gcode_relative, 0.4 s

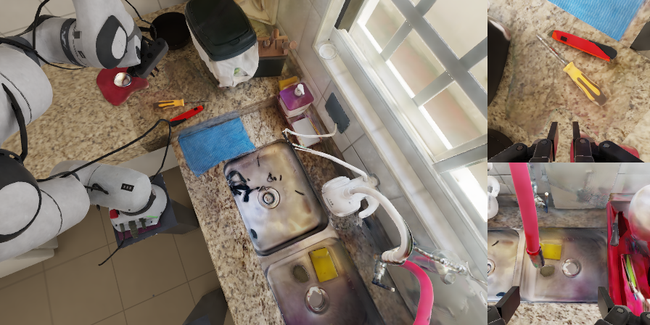R 355 -330 394, 49 2 -87, 1 -100 -2, 88. L 218 636 276, 9 13 -99, -85 -51 -15, 19. Camera 296 9 978, 11 27 -95, 92 -39 0

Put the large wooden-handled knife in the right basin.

T1 G91 G1 X0.0 Y0.0 Z0.0 A0.0 B0.0 C0.0 S88.1
T2 G91 G1 X29.6 Y-36.2 Z20.2 A4.1 B1.3 C-7.6 S25.5
